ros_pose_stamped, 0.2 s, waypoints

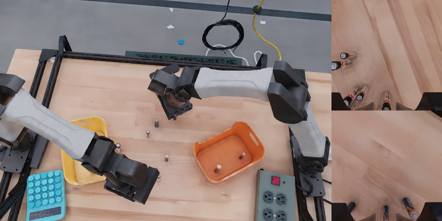R 134 -28 37, 29 17 -94, 53 -85 1, 35. L -109 118 43, -12 -31 -94, -93 36 0, 38. Camera -307 -7 967, 44 1 -90, 7 -100 2
right_pose: {position: {x: 0.1340, y: -0.0279, z: 0.0370}, orientation: {x: -0.947, y: -0.270, z: -0.166, w: 0.042}}
right_gripper: {position: 0.0347}
left_pose: {position: {x: -0.1092, y: 0.1177, z: 0.0432}, orientation: {x: 0.560, y: -0.812, z: 0.096, w: 0.137}}
left_gripper: {position: 0.0378}

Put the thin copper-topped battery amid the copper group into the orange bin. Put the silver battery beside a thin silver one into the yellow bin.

right_pose: {position: {x: 0.1343, y: -0.0275, z: 0.0357}, orientation: {x: -0.947, y: -0.272, z: -0.164, w: 0.041}}
right_gripper: {position: 0.0339}
left_pose: {position: {x: -0.1093, y: 0.1176, z: 0.0422}, orientation: {x: 0.562, y: -0.810, z: 0.095, w: 0.138}}
left_gripper: {position: 0.0381}
